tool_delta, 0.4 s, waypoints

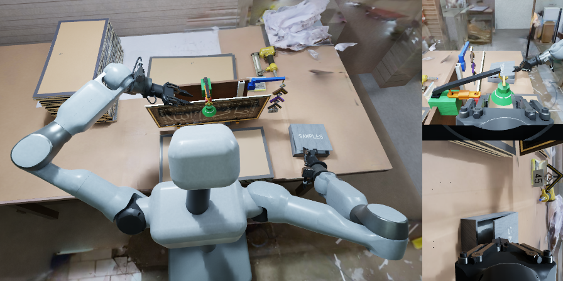R 467 1132 562, 2 56 83, 2 -83 56, 0. L -94 790 615, 86 50 8, 9 0 -100, 41. Camera 1215, -1 88 47, 100 1 0

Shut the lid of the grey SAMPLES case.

R500491504500500500500 L500500500500500500501
